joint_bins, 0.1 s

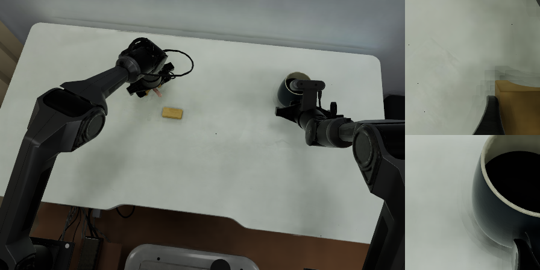R joints 6 136 -59 8 -23 -5, 470 -254 72, 65 3 -76, 5 -100 0, 18. L joints -18 154 -118 18 53 -73, 498 175 40, 16 18 -97, 68 -74 -2, 58. Camera 81 -30 848, 33 4 -94, 12 -99 0

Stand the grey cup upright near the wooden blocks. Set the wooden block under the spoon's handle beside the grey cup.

128 128 128 128 128 128 0 128 128 128 128 128 128 46
